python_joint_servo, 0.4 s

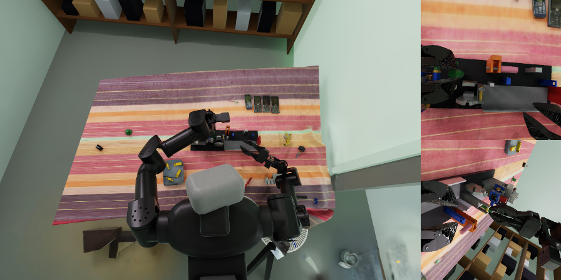R joints 8 -24 -2 -67 4 -52 46, 399 -196 95, 61 78 -17, 74 -47 49, 29. L joints -60 13 -72 -81 -11 61 -71, 485 -30 111, 0 -26 -97, -100 2 0, 15. Camera 66 0 1286, 30 0 -96, -5 -100 -2
right.servo_j([0.133, -0.410, -0.028, -1.177, 0.071, -0.909, 0.798])
right.gripper.move(0.029)
left.servo_j([-1.048, 0.220, -1.255, -1.418, -0.194, 1.056, -1.231])
left.gripper.move(0.015)

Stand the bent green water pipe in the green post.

right.gripper.move(0.028)
left.servo_j([-1.046, 0.219, -1.253, -1.419, -0.196, 1.060, -1.231])
left.gripper.move(0.030)
